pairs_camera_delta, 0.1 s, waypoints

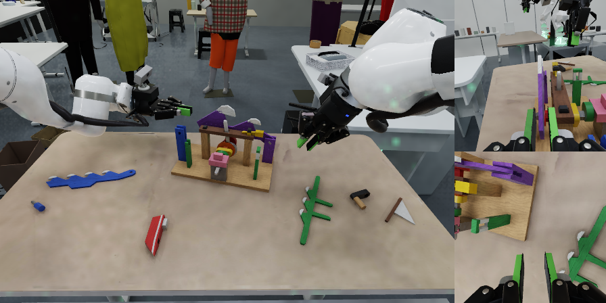R 207 -21 666, -34 57 74, 93 29 21, 26. L -128 -130 810, 97 17 -14, -22 57 -79, 16. Camera 557, 2 -79 -61

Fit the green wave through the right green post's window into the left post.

R: position x=+17 y=+14 z=+19 rotation rx=-3.3 ry=+3.9 rz=-0.4 grip=+1 | L: position x=-21 y=-9 z=-22 rotation rx=-2.2 ry=-1.6 rz=+2.4 grip=-1
